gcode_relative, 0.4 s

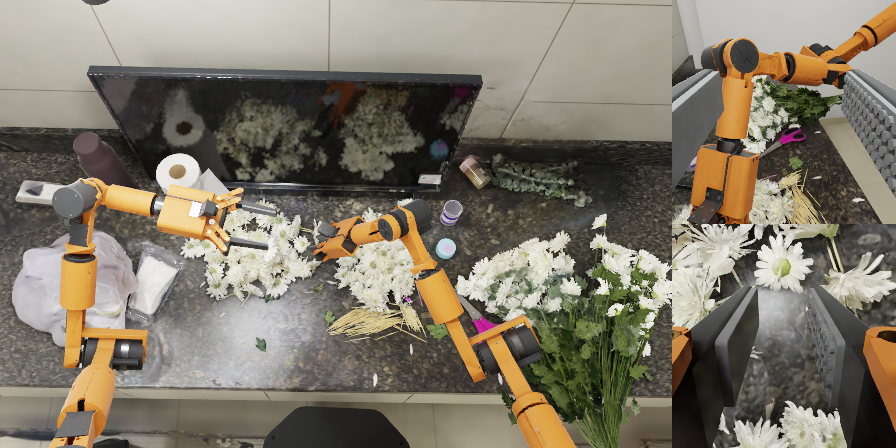R 570 76 71, 23 43 -87, 88 -47 0, 25. L 468 156 389, -14 -99 -8, -99 15 -2, 59. Camera 74 38 1315, 40 0 -91, 4 -100 2

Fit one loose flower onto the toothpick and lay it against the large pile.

T1 G91 G1 X-4.9 Y-9.4 Z18.3 A-0.3 B-0.1 C0.2 S33.9
T2 G91 G1 X0.0 Y0.0 Z0.0 A0.0 B0.0 C0.0 S59.9
